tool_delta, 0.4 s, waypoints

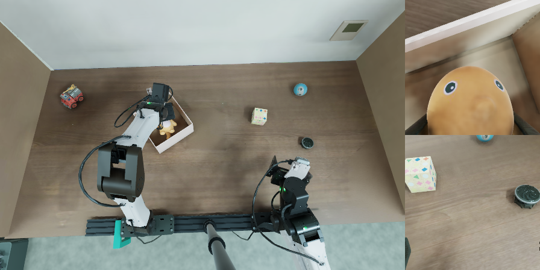R 317 763 154, 26 47 85, 95 2 -30, 94. L -171 827 383, -9 92 39, 96 -2 26, 49. Camera 903, 0 94 33, 100 0 0

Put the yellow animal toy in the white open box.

R517392518514484483485 L471495539503493500464
